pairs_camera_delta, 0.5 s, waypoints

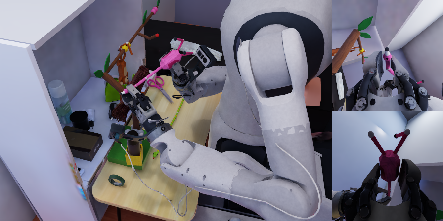R 15 -148 873, -27 -26 -93, -52 -77 37, 38. L -109 -64 875, -57 -80 18, 23 -37 -90, 14. Camera 957, 0 -73 -69

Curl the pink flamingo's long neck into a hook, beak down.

R: position x=-2 y=+0 z=-3 rotation rx=+2.9 ry=+2.1 rz=-1.2 grip=-38 | L: position x=+3 y=-4 z=-14 rotation rx=-11.2 ry=-18.2 rz=+2.8 grip=-14
